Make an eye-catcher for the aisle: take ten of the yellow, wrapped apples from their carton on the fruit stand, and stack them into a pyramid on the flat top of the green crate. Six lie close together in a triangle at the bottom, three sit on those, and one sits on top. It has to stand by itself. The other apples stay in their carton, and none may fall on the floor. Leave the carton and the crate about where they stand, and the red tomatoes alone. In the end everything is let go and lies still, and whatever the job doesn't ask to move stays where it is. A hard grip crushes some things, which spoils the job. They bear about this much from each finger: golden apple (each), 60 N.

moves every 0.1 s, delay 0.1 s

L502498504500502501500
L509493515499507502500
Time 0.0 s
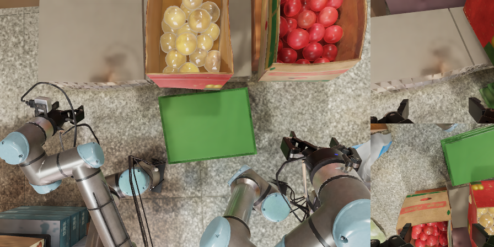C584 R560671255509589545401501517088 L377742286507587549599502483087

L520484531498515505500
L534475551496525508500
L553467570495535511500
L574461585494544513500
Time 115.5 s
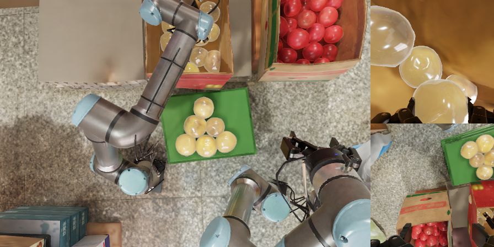C584 R560671255509589545401501517088 L493771356529589465556455431067

L499501502
L499502502
L499502501
hold
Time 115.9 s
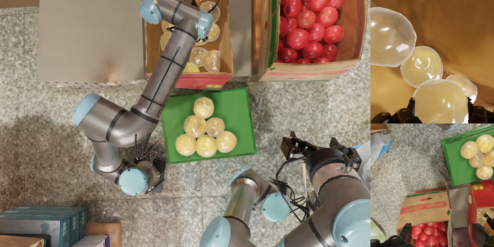C584 R560671255509589545401501517088 L493771356529589465556455431067

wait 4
L503494496501501500490
L508476486506504501490
L515449469514509501490
L521419450523514501490
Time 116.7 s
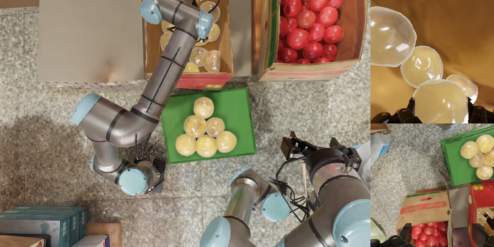C584 R560671255509589545401501517088 L493769355528590466555456429067

L523392430531519500490
L518409440526516500490
L514396428530517498490
L506388419533518497490
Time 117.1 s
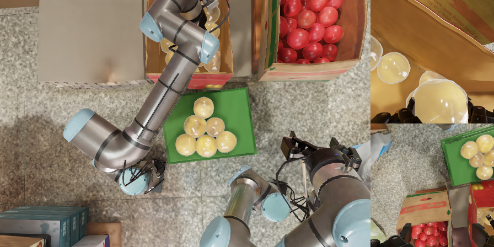C584 R560671255509589545401501517088 L499747340524596484544474414067

L502410434527514497490
L494402426530515495490
L485402424531514493490
L478403423531514492490
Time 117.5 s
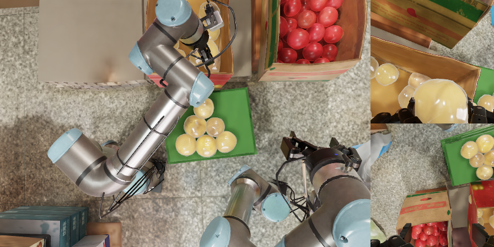C584 R560671255509589545401501517088 L499723323526596504532496405067

L474412429529513491490
L476431444523510492490
L482454463515506494490
L488473478509504496490
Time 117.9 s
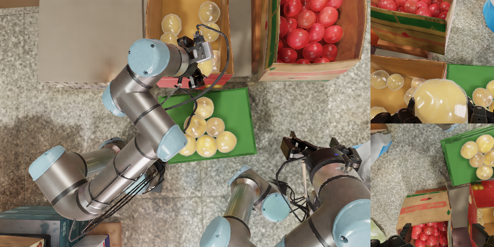C584 R560671255509589545401501517088 L493704307534591523523515404067

L493486489505502498490
L497493494
L498496497
L499497498
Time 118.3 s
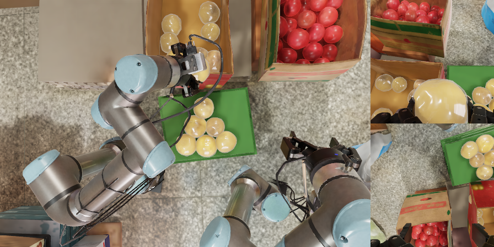C584 R560671255509589545401501517088 L492700305535590525521519404067

L499498499
hold
hold
hold
